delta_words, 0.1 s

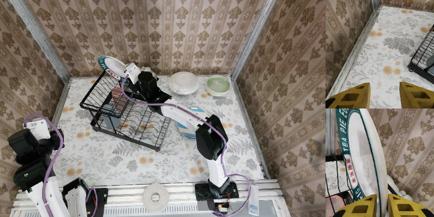R -138 614 613, -52 14 84, 79 -31 54, 10. L -433 654 316, -28 55 79, 94 0 34, 30. Camera 924, 1 83 56, 100 -1 0

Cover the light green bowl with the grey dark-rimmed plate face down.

R right 1 up 9 near 3 tipaway 1 close 10 L right 0 tipaway 0 close 1
